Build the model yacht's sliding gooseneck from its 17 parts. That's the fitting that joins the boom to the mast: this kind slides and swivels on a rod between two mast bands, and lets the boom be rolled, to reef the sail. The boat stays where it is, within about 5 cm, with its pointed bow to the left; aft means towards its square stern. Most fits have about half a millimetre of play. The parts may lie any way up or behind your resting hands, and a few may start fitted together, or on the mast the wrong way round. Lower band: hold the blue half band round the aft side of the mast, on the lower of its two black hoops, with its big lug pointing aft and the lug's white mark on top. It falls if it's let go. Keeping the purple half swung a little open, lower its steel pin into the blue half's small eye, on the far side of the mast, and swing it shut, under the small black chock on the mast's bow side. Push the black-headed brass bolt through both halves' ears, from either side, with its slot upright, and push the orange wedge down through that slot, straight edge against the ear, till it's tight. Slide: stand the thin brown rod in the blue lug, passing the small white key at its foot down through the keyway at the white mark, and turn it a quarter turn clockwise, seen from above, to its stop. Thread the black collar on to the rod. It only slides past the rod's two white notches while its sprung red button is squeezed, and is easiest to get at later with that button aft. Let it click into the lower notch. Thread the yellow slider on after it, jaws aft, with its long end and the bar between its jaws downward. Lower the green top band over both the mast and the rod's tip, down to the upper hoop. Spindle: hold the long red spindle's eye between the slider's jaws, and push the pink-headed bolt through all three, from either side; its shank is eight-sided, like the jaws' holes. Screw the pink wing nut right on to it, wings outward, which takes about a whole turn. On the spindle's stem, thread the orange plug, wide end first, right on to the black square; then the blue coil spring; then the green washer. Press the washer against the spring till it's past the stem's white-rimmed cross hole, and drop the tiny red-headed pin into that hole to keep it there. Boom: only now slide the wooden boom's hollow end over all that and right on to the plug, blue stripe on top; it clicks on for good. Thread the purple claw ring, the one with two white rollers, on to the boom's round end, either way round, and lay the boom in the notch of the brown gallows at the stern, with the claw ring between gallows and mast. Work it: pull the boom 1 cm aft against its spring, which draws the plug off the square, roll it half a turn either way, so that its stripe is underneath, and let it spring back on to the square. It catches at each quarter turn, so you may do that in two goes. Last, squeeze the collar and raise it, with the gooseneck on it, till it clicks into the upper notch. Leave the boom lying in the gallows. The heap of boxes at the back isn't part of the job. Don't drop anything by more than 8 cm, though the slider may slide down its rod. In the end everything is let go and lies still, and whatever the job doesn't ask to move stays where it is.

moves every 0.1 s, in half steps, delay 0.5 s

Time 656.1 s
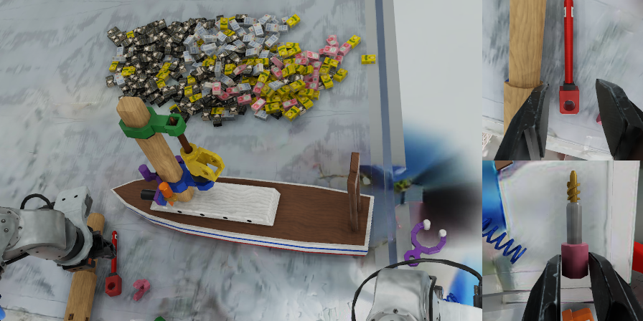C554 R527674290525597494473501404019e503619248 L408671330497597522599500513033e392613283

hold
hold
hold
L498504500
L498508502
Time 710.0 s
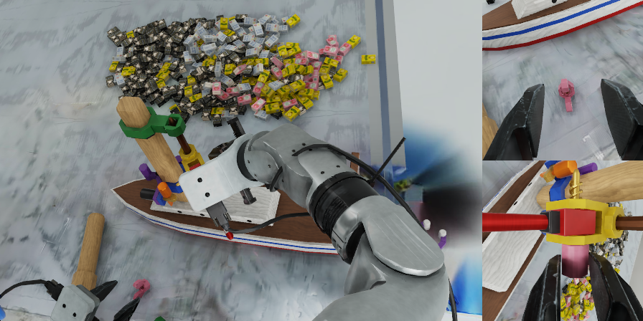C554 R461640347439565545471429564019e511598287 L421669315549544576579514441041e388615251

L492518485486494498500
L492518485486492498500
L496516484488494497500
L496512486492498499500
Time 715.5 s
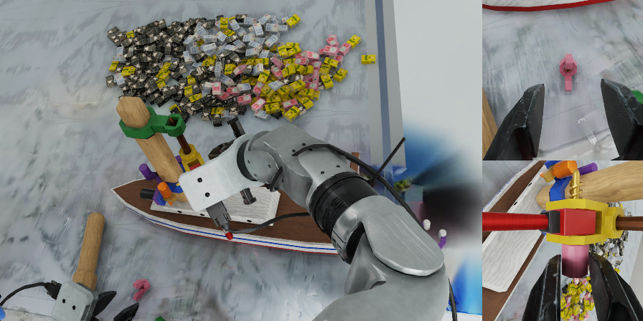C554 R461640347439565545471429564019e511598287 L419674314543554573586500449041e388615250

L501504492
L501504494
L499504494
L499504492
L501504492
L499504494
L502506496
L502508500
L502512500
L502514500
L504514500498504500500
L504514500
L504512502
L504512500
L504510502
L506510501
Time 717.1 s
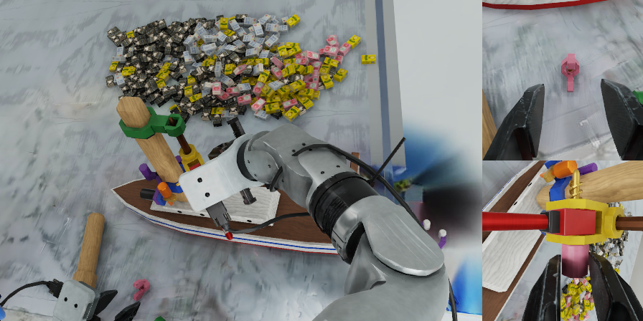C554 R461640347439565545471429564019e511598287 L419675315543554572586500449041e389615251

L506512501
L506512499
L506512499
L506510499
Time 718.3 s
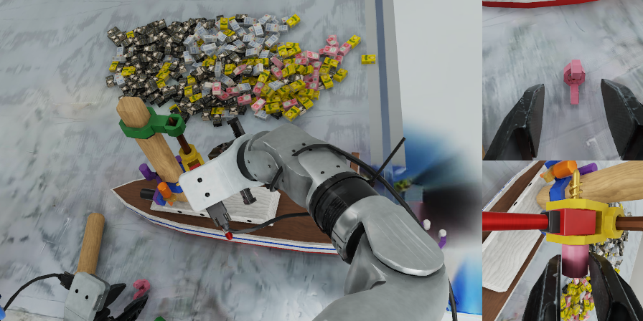C554 R461640347439565545471429564019e511598287 L420678318543554572586500449041e392618255

L508510501
L506508499
L505506495
L505504495
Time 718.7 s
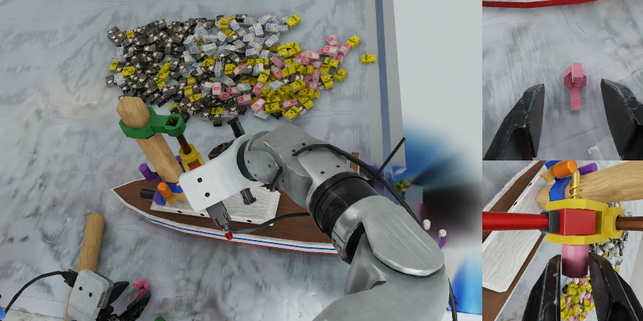C554 R461640347439565545471429564019e511598287 L421679320543554572586500449041e393619257

L505504495
L505504495
L504504496
L504504496
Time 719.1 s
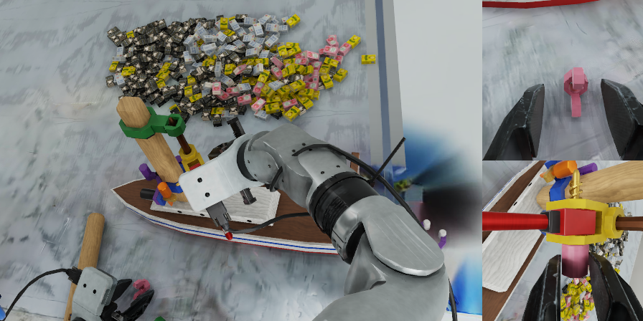C554 R461640347439565545471429564019e511598287 L422680321543554572586500449041e394620258

L504504496
L505502495
L505502495
L505502495
L505502495
L505502495
L505502495
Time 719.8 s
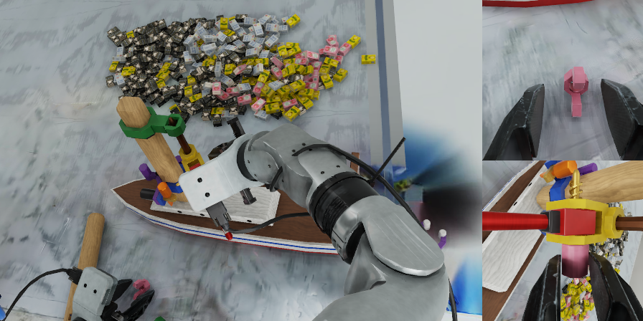C554 R461640347439565545471429564019e511598287 L422680321543554572586500449041e394620258

L505502495
L505502495
L505502495
L505502495
L505502495
L504502496
L504502496
hold
L500500498500502500460
L500500498500502500460
L500500498500502500472
L498500500500500500483
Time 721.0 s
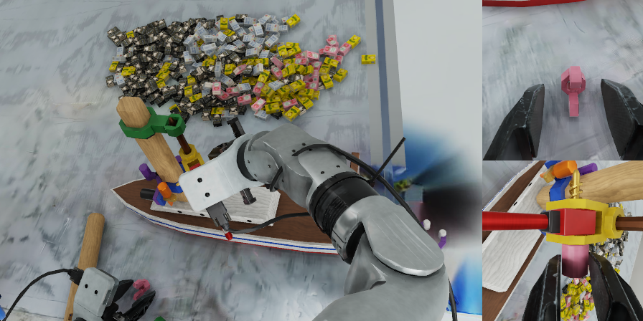C554 R461640347439565545471429564019e511598287 L422680320544554572585500448041e394620258

L498502500500500500483
L496502500500500502483
hold
hold
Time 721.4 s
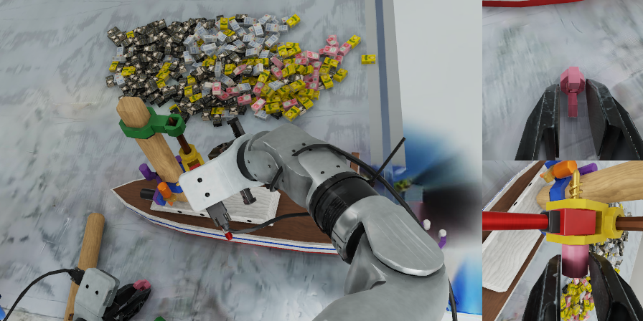C554 R461640347439565545471429564019e511598287 L423680320544554571585500447017e394620258

hold
hold
R500502502500496500490 L498494498
R500502502500492500490 L498486498
R500502502500492500490 L502488500
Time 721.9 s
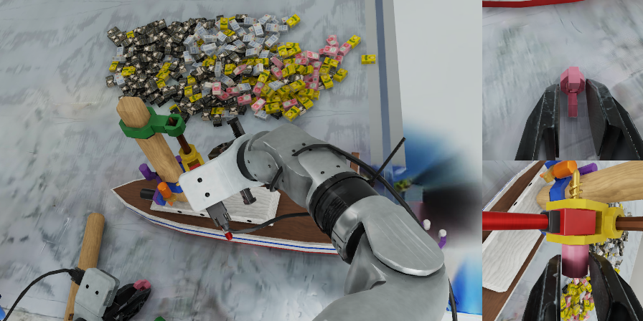C554 R461640347439565545471429564019e511598287 L423680320545554571585500447017e394620258

R500502500500492500490 L504486502
R500502500500492500490 L502488502
R498502500500490500490 L502484502
R498500502500492500490 L500486502
R498502500500492500490 L500486502
R498500500500492500490 L500486502
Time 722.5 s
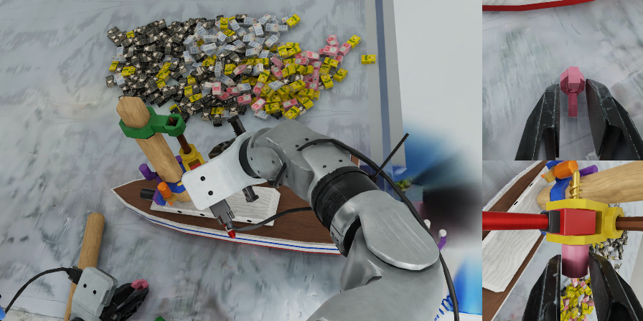C554 R461640348437565543469429563019e510597289 L422679320544555571584501446017e393619257

R498502500500492500490 L498488502
L498492502
L498496504
L496496502
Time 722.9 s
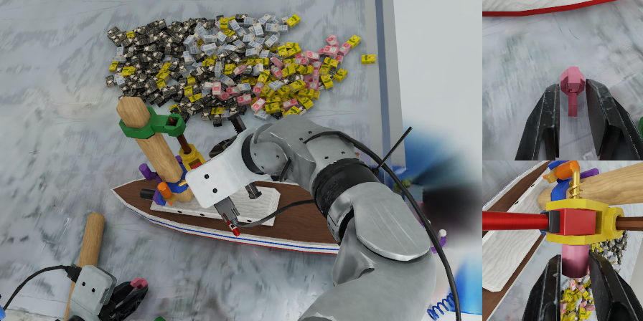C554 R461640348435565540466429561019e509596290 L423677320545555570584501446017e392618256

L496498502
L496496502
L496496504
L498498504
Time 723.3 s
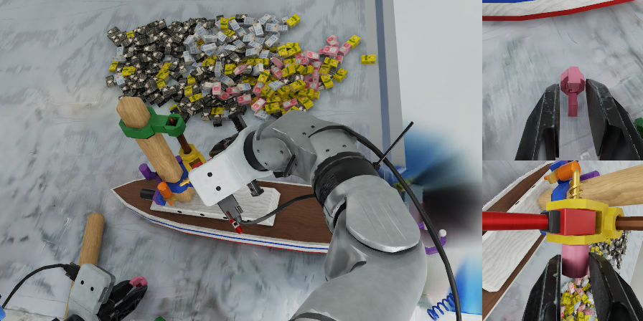C554 R461640348434565537464429560019e507595291 L423676320545555570584501446017e391617256

L498498502
L498498502
L496498502
L498498502
L498498502
L498498502
L498498502
L498498502
L498498502
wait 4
L511484505492502483490
L519470510484502470490
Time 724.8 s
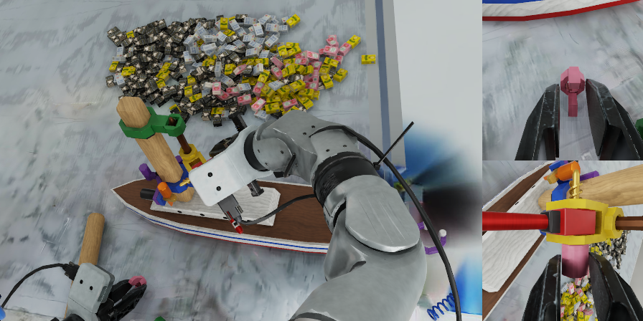C554 R461640348434565537464429560019e507595291 L423676320545555571584501446017e391617256

L526460513479502460490
L526456517479500458490
L524456517479500458490
L522454516479500458490
L520454516479502458490
L520454516479502458490
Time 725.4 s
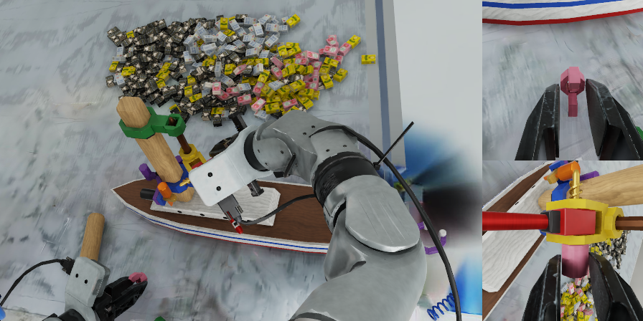C554 R461640348434565537464429560019e507595291 L425673321550554568584489446017e390617256

L520454516479500458490
L520452516479500456490
L520452518481500456490
L520452520481500458490
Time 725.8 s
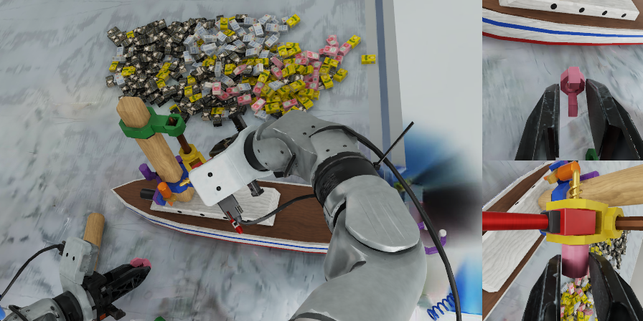C554 R461640348434565537464429560019e507595291 L429666323563548561578462450017e388615259

L518456520479500460490
L520454520477500458490
L521454524477500458490
L523454523477498456490
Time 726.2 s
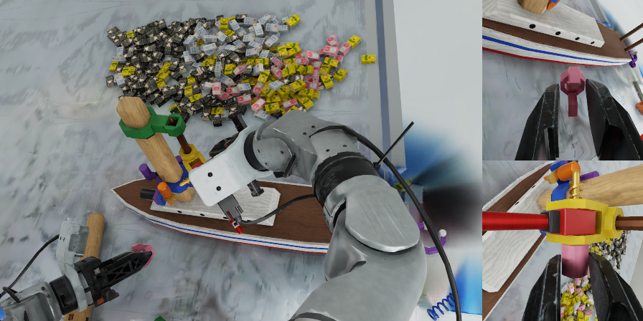C554 R461640348434565537464429560019e507595291 L433658325574538555564438456017e387615262

L529454527479498456490
L531452527479498456490
L534450530479500458490
L536450532479500458490
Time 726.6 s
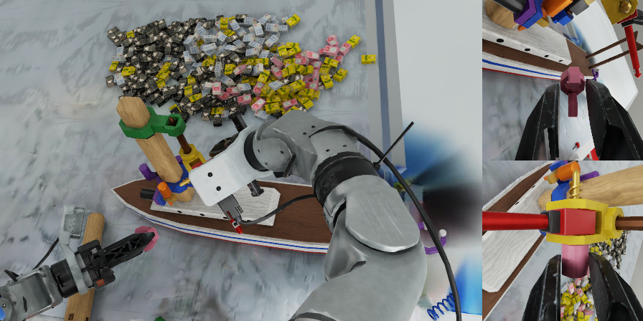C554 R461640348434565537464429560019e507595291 L437651328582525551547419465017e387615266

L523468523487500471490
L508484513492498485490
L497494508
L499490508
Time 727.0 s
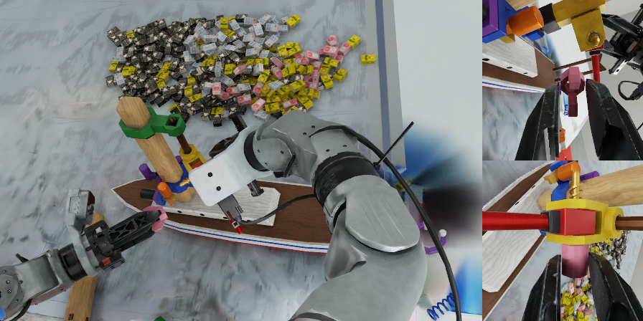C554 R461640348434565537464429560019e507595291 L443643332587510549525406476017e390616271

L499492506
L499492508
L499492506
L499492506
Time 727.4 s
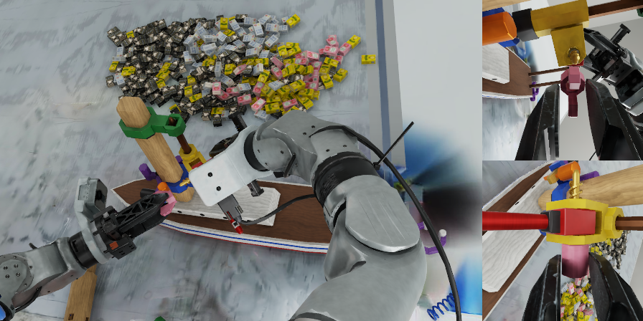C554 R461640348434565537464429560019e507595291 L447639335587502548511402484017e393617274

L499492506
L499492506
L499492506
L499492506
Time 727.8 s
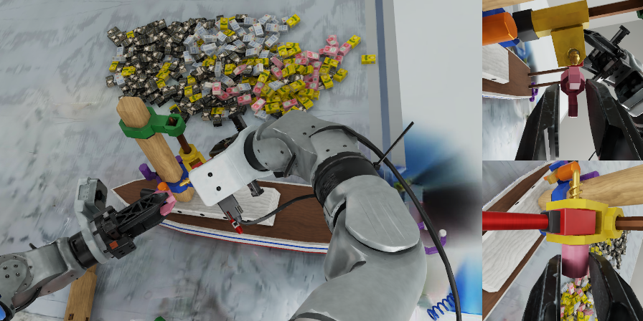C554 R461640348434565537464429560019e507595291 L447639335587502549510402485017e393617274

L499492506
L498494504
L498496504
L500498502
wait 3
L502498504
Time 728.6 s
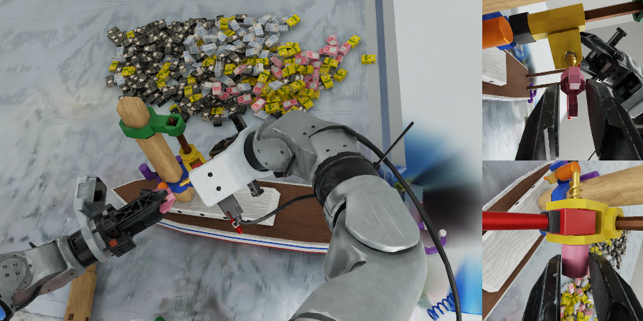C554 R461640348434565537464429560019e507595291 L447638335587501549510402484017e393617275

L505498507
L509498509
L509498507
L506500503
L504500502
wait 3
L504502504
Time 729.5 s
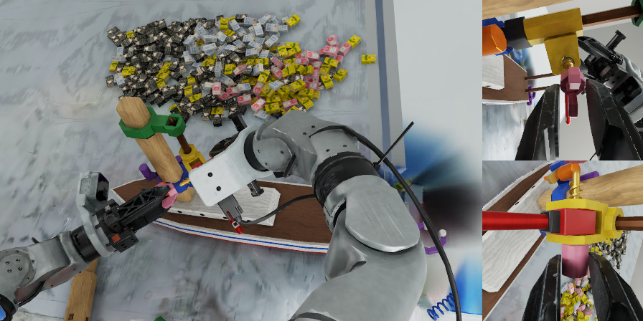C554 R461640348434565537464429560019e507595291 L448638337587501549510402484017e394617276

L507504505
L504504504
L502504500
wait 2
L500504500
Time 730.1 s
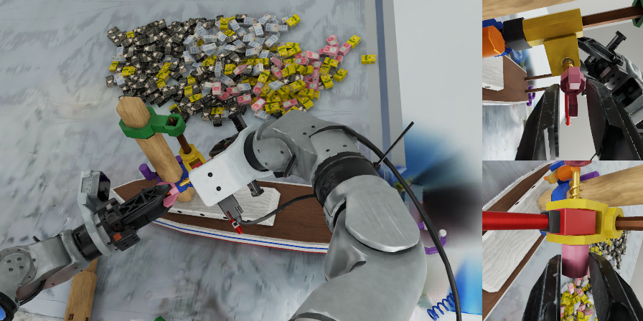C554 R461640348434565537464429560019e507595291 L449638337587500549509402484017e394617276

L500506500
hold
hold
hold
hold
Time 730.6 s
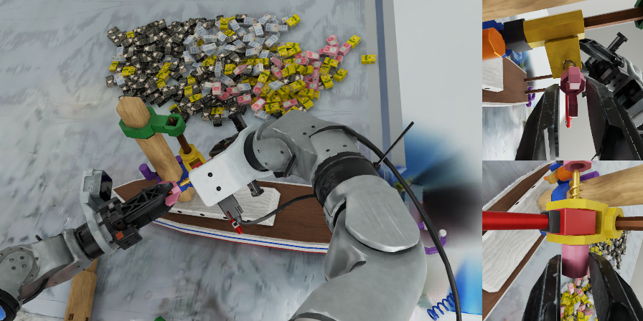C554 R461640348434565537464429560019e507595291 L449638338587500549509402484017e395617277

L502498502
L504496504
L507498505
L509498505
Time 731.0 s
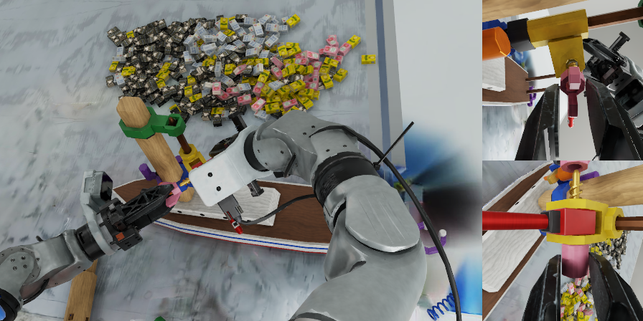C554 R461640348434565537464429560019e507595291 L449638338587501549510402484017e395618277

L509500505
L509502505
L509502505
L509502505
L509502505
L509500505
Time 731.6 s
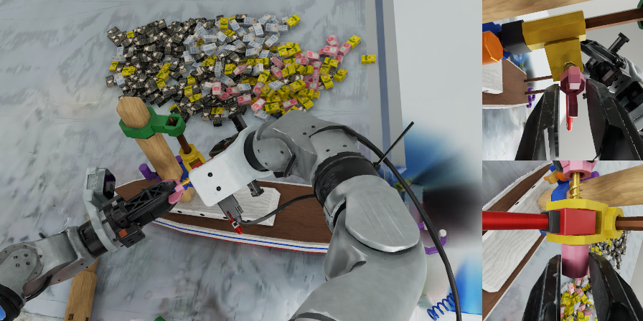C554 R461640348434565537464429560019e507595291 L450638338587500549509402484017e395618278

L506500503
L500500500
R498500496
hold
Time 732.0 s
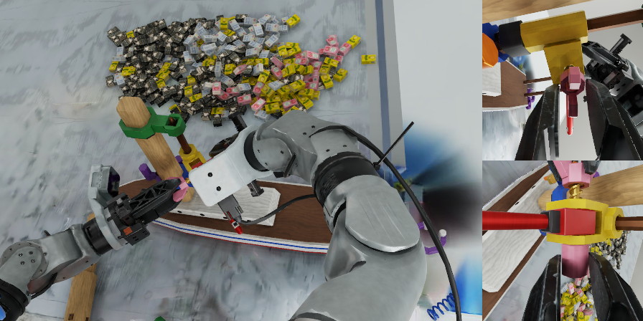C554 R461640348434565537464429560019e507595291 L452638339587500549509402484017e396618278

hold
L502500500535500520490
L502500500569500540490
L502500500597500555490
L504500500604500558490
L504500500604500560490
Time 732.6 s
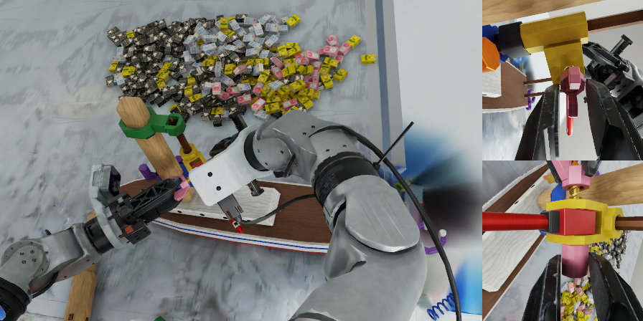C554 R461640348434565538464429560019e507595291 L452638339587500549509402484017e397618278

L504500500604500560490
L506500499604502560490
L506500497604502558490
L506500497604502560490
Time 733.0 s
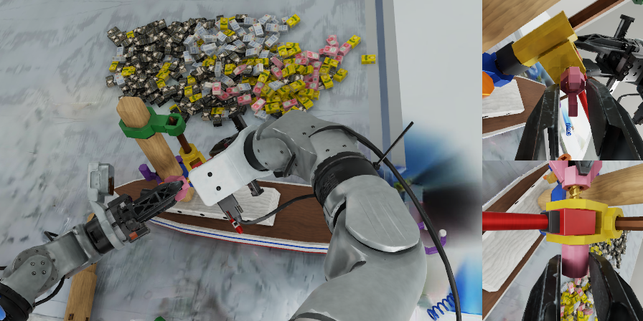C554 R461640348434565538464429560019e507595291 L452638340587500550529418450017e397619277

L506500497604502560490
L506500497604504560490
L505502495602504559490
R498502496 L505502493599504557490
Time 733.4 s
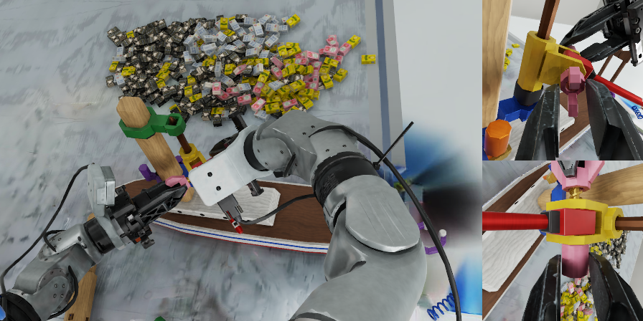C554 R461639348434565538464429560019e507595291 L452639340586501550549475416017e398619276

R496502496 L505504493599504557490
R498502496 L505504493600504559490
R498502496 L505504495600504561490
R498502496 L506502497602502562490
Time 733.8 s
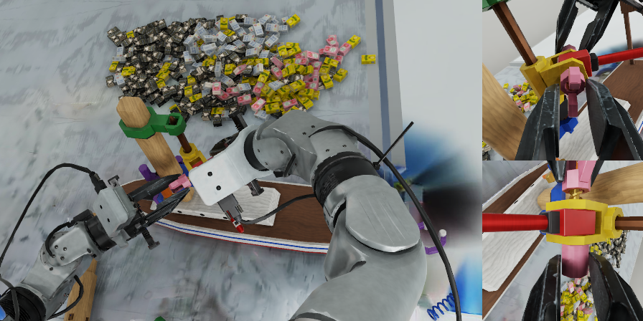C554 R461639349434565538465428560019e507595291 L452638341586502551545545423017e400619280

L504502500602502561490
L504502500602502561490
L504502498602500561490
L504502498567500540490
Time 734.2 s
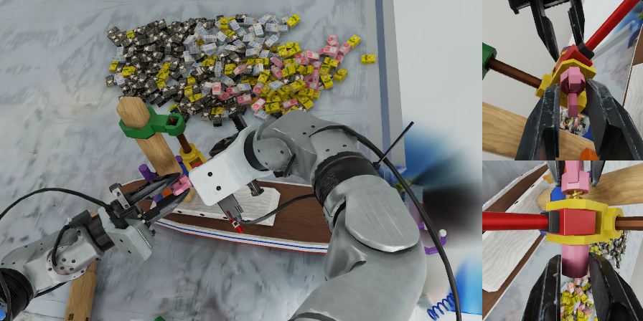C554 R461639348434565538464429560019e507595291 L452638341586501551520592465017e398616284

L504502498533500522490
L502504498507502507490
L502504498
L502506498
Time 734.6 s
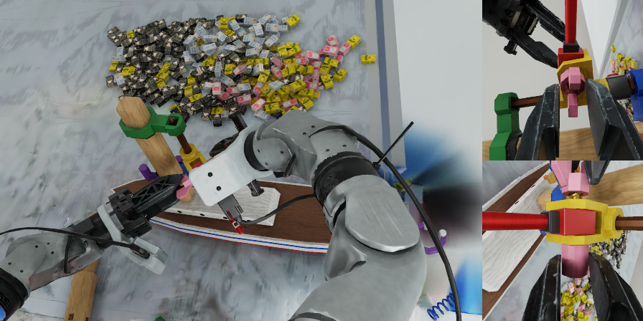C554 R461640348434565538464429560019e507595291 L452638341586500550486596523017e395616282

L502504498
L502504498
L502504498
L502504498
